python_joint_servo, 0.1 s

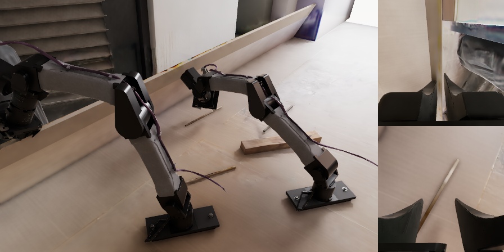R joints 31 152 139 -46 45 47, 560 -11 53, 67 -42 -61, -50 -86 4, 60. L joints 66 109 117 -68 -6 -63, 199 634 248, 11 50 -86, 74 54 41, 10. Camera -541 340 746, 80 -19 -57, -23 -97 0
right.servo_j([0.547, 2.659, 2.421, -0.801, 0.783, 0.824])
right.gripper.move(0.060)
left.servo_j([1.147, 1.901, 2.043, -1.184, -0.104, -1.103])
left.gripper.move(0.010)

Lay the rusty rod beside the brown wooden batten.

right.servo_j([0.563, 2.670, 2.465, -0.815, 0.809, 0.843])
left.servo_j([1.149, 1.915, 2.029, -1.176, -0.110, -1.113])
left.gripper.move(0.000)
